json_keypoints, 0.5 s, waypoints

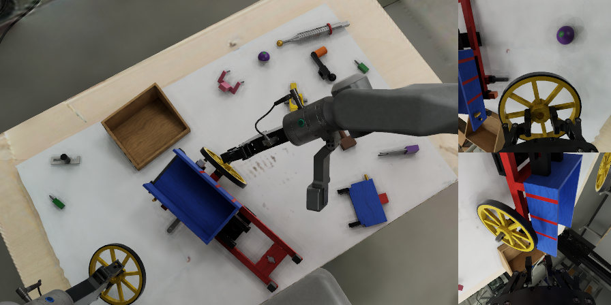R 434 -89 146, 30 68 -67, -21 74 64, 18. L 361 208 94, 15 -51 -85, -20 82 -53, 26. Camera 189 64 1038, 27 -16 -95, -51 -86 0
{"right": {"points": [398.2, -170.4, 226.4, 438.3, -103.2, 133.4, 430.2, -75.3, 157.9]}, "left": {"points": [342.7, 268.9, 195.3, 356.1, 226.9, 81.2, 365.2, 188.6, 105.9]}}

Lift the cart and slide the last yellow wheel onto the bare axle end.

{"right": {"points": [393.3, -68.5, 286.6, 430.9, -61.9, 171.3, 422.5, -25.4, 176.9]}, "left": {"points": [343.8, 265.6, 142.8, 369.6, 169.5, 73.8, 376.8, 156.2, 102.8]}}
